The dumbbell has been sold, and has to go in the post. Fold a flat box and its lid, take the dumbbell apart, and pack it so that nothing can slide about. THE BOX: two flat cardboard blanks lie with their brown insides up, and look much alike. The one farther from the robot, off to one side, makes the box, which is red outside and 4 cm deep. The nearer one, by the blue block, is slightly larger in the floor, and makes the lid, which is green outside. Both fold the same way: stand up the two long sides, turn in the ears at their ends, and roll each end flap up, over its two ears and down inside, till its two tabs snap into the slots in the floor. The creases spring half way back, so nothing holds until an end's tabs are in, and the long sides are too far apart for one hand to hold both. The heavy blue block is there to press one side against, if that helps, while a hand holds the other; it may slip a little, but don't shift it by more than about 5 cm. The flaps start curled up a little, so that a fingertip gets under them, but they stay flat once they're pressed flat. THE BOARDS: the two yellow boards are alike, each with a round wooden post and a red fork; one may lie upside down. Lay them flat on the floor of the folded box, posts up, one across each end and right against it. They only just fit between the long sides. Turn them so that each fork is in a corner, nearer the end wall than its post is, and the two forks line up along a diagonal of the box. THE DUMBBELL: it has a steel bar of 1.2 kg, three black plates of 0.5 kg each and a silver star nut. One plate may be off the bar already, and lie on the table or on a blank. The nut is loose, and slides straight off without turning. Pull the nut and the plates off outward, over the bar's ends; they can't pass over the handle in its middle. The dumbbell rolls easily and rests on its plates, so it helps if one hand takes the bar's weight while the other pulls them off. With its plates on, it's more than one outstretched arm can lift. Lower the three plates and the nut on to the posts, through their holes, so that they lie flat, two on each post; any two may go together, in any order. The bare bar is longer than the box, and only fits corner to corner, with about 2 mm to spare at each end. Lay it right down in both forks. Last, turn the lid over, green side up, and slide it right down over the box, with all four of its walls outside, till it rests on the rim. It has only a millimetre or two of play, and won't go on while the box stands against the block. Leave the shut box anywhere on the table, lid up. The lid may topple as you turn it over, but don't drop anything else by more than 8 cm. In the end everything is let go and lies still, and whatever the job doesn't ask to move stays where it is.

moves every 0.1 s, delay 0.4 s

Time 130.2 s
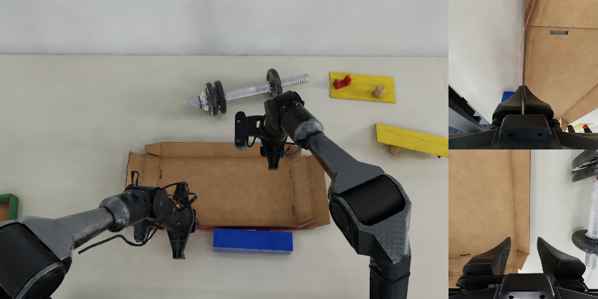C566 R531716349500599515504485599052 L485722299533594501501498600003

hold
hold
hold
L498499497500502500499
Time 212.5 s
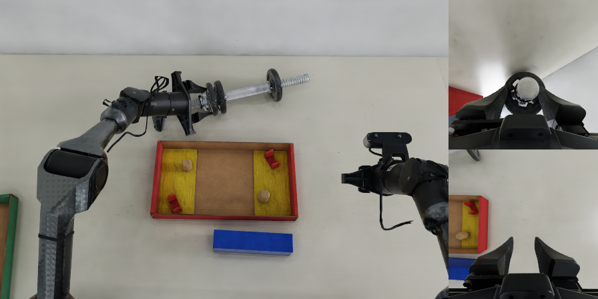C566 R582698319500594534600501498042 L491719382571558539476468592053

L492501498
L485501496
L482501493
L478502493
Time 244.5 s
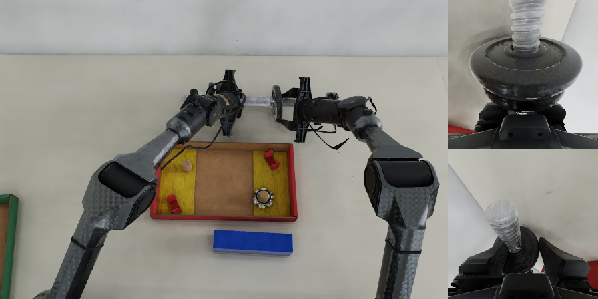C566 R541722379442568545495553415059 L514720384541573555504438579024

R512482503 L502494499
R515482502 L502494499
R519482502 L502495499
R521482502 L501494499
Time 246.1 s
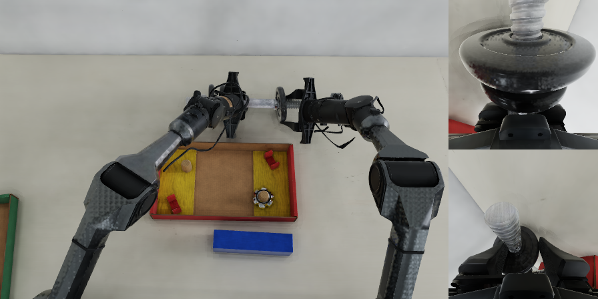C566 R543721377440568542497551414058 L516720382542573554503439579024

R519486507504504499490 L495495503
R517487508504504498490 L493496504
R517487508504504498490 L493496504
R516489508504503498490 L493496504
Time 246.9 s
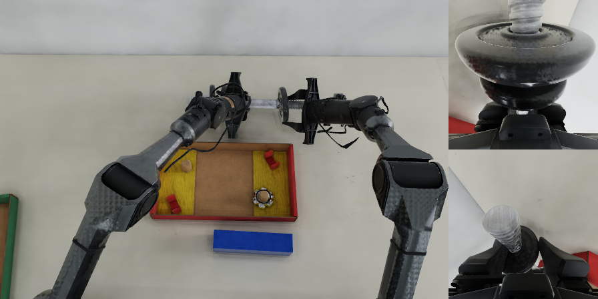C566 R544720376439567541497550414058 L517720382543572554504439579025

R515489509504503498490 L493496504
R515489509504503498490 L493496504
R515489509504503498490 L493497504
R515489509504503498490 L493497504
R515489509504503498490 L493497504
R500500500500500500490 L493496504
L493496504
R501498501 L493496504
R502499501 L493496504
R502498501 L493496504
R502499501 L494497504
R503499502 L494496504
R503498502 L495496503
R503498501 L495496504
R504498501501500499514 L495496504
R506497502501500499513 L495497504
R507493501502501499525 L495497504
R500498496501502499515 L501494503499497496490
R489511488498500499522 L507494500498496494490
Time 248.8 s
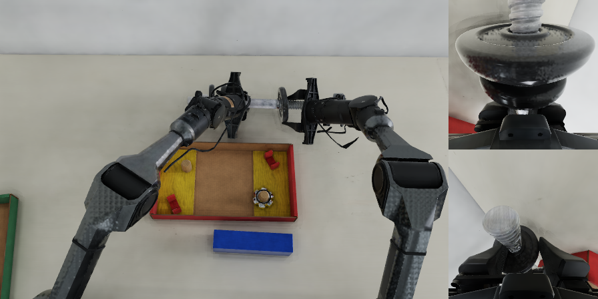C566 R544720376438567541497550414059 L517720382543572554504439579025

R485517485496500500516 L508494499498496494490
R484522484494499500508 L507494499498496494490
R483525485493498500500 L507494499499496495490
R482527486492497501500 L507495499499497495490
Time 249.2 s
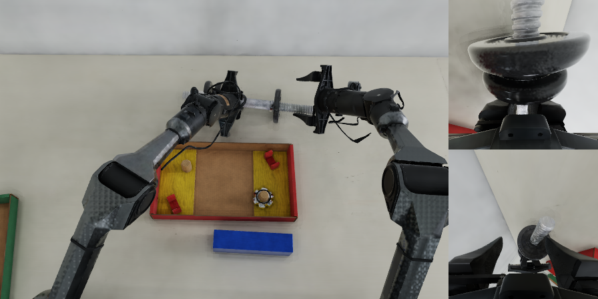C566 R551709380442564551494559420087 L513720383540574554511438577024

R481528486492497501500 L507494499500498496490
R481528485492497501500 L506495499500499497490
R481528485492497501500 L506495499
R484525488493497501500 L505495500
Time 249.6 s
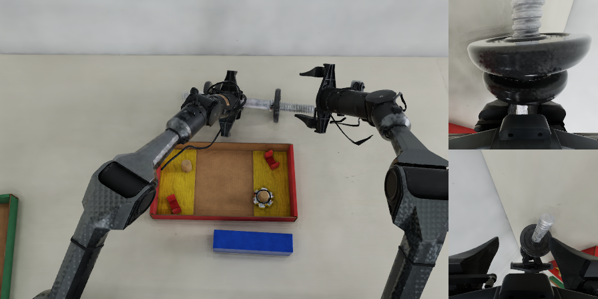C566 R552707380444563554493561421099 L513720383540574554509438578024

R489519492495498501500 L504495500
R495512495496499501500 L503495501
R499506497 L502495501
L502495501
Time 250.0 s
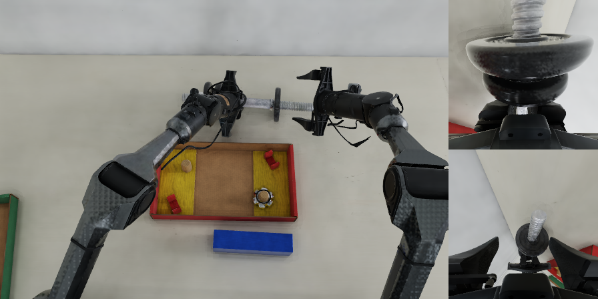C566 R550710378443564551494559420099 L513720383540574554507439579024

L501495501
L501495501
L501495500
L501495501
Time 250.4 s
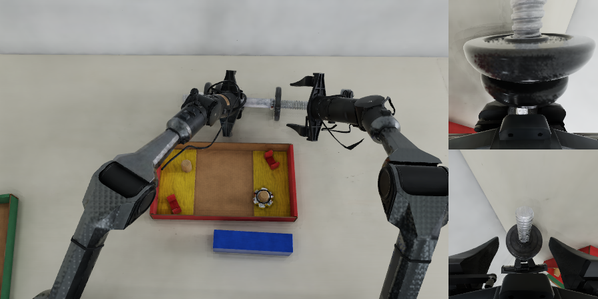C566 R547714377442566548494556417099 L514720383540574554505439579024

L501495501
L501496500
L501496500
L501495500
L501495500
L501495500
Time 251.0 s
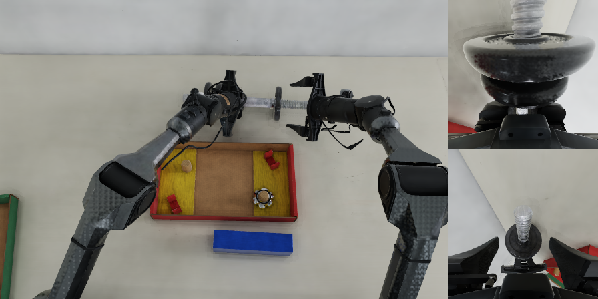C566 R547714377442566548495555417099 L514720383541574554505439579024

L501495500
R495503504 L501495500
R491507508 L501495500
R487509510 L500495500
R485508510 L500495500
R487505508 L501495500
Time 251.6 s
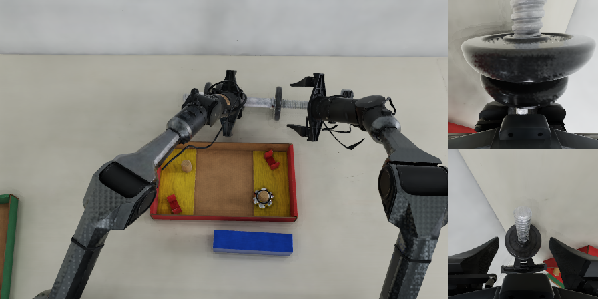C566 R547714377442566548495555417099 L514720384541574554505439579024

R488502507 L501495500
R489501507 L501495500
R490500507 L501495500
R490500507 L501495500
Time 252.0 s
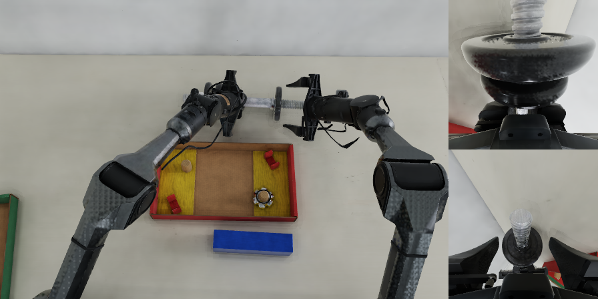C566 R545718378441566546495554416099 L514720384541574554505439579024

R489500506 L500495500
R489500506 L500495501
R491499506 L500495501
R493499504 L500495501
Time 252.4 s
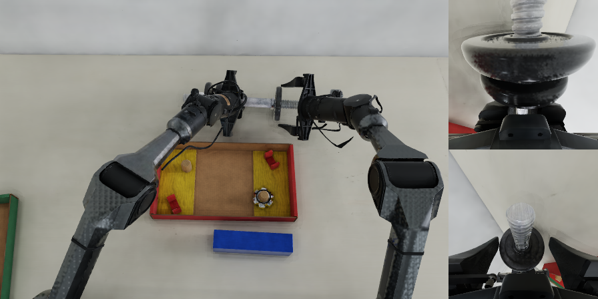C566 R542719379441566546495554416099 L514720383541574554505439579024

R495499504 L500495500
R497499504502502499460 L500495501
R497499503502502500460 L500495501
R497500501501501499460 L500495501
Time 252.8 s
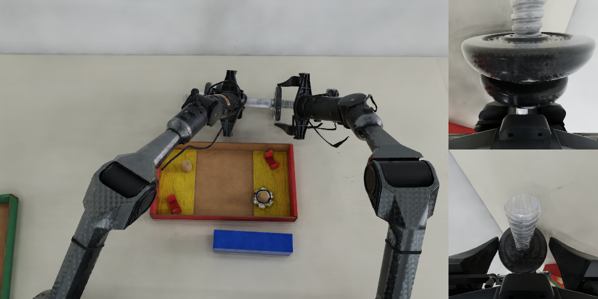C566 R540719380441566547495555416099 L514720383541574554505439579024

R496500500501500500460 L499496501
R496500500500500500460 L499495501
R496500500 L500495500
R497500500 L500495501
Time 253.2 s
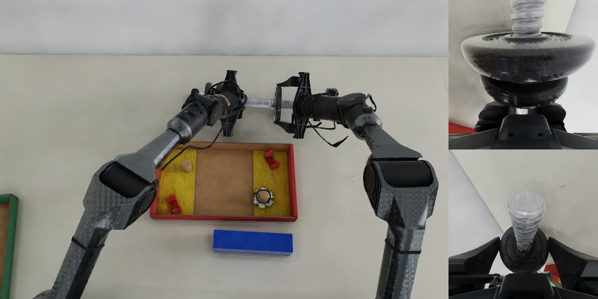C566 R540719381442566547495555417093 L514720383541574554506439579024

R497500500 L500495500
R498500500 L500495500
L500495500
L500495500
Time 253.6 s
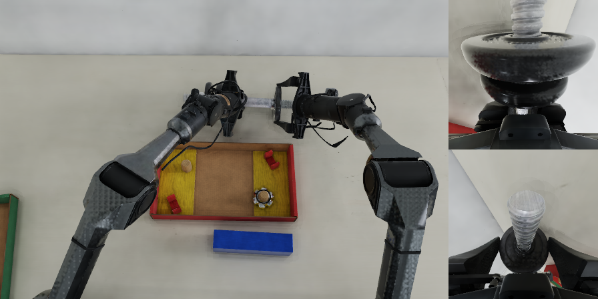C566 R539719381442566548495555417093 L514720383541574554506439579024

L500495500
L500495500
L500495500
L500495500
L500495500
L500495501
L500495501
R500500500501500499514 L500495500
R500500500501500499507 L500495500
R500500500500500500506 L500494501
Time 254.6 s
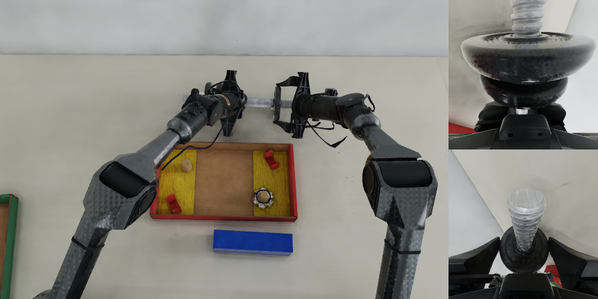C566 R539719381442566548494555417093 L514720384541574554505439579024

R503500500 L500494501
R507499501 L500495500
R508499501 L500495500
R507499501 L500494500
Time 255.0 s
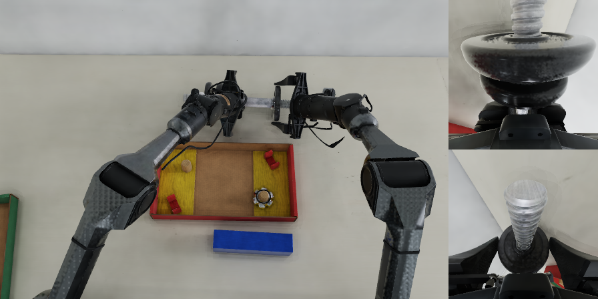C566 R537719381442566548495556417098 L514720384541574554505439579024

R505499501 L500494501
R500500500 L500494501
R496501500 L500494501
R493501501 L500494501
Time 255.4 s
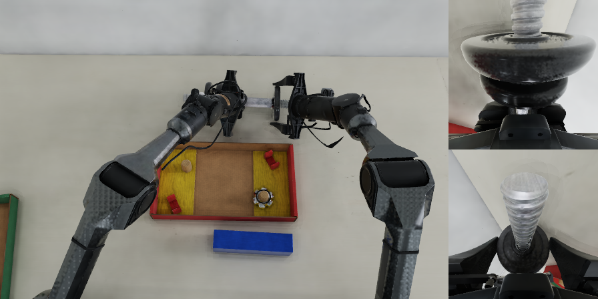C566 R537719381442566548495556417099 L514720384541573554505439579024

R491501501 L500494500
R492500501 L500494500
R494499500 L500494501
R495499500501499500460 L500494501
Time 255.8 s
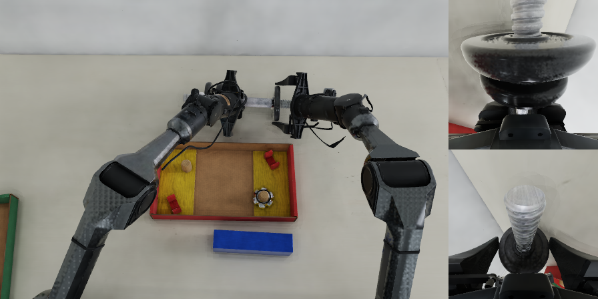C566 R539720381443566548494555417099 L514720384541573554505439579024

R495499500501499500460 L500494501
R495500500501499499460 L500494501
R495500500501499499460 L500494501
R495499500501499500460 L500494501
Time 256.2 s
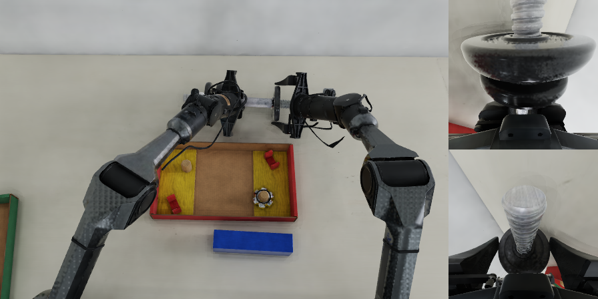C566 R538720382443566548494555417096 L514720384541574554505439579024

R495500500 L500494501
R496500500 L500494501
R496500500 L500494500
R497500500 L500494500
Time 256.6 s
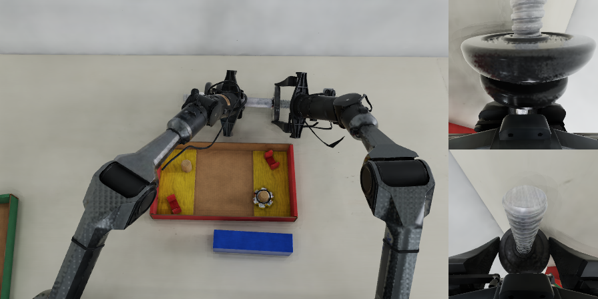C566 R538720382443566548494555417094 L514720384541574554505439579024

R497500500 L500494501
R498500499 L501494501
R498500499 L501494501
L501495500
